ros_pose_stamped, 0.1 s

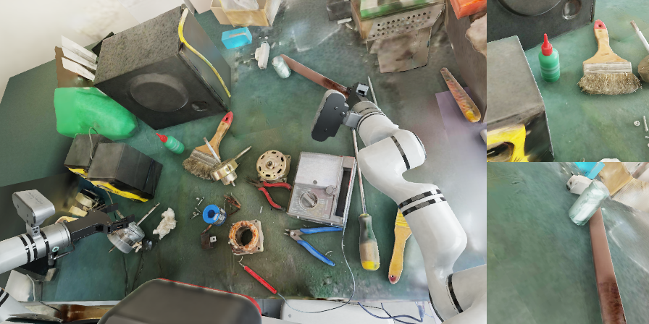R 582 -104 43, 74 30 -60, 67 -46 59, 20. L 235 419 147, 53 -21 -82, -37 -93 0, 64. Camera 145 -199 731, 32 43 -84, 15 -90 -40
right_pose: {position: {x: 0.5818, y: -0.1036, z: 0.0431}, orientation: {x: 0.736, y: 0.511, z: 0.434, w: 0.097}}
right_gripper: {position: 0.0200}
left_pose: {position: {x: 0.2351, y: 0.4186, z: 0.1474}, orientation: {x: 0.938, y: -0.180, z: 0.293, w: 0.055}}
left_gripper: {position: 0.0642}

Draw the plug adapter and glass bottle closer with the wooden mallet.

right_pose: {position: {x: 0.5665, y: -0.0938, z: 0.0409}, orientation: {x: 0.736, y: 0.512, z: 0.432, w: 0.097}}
right_gripper: {position: 0.0000}
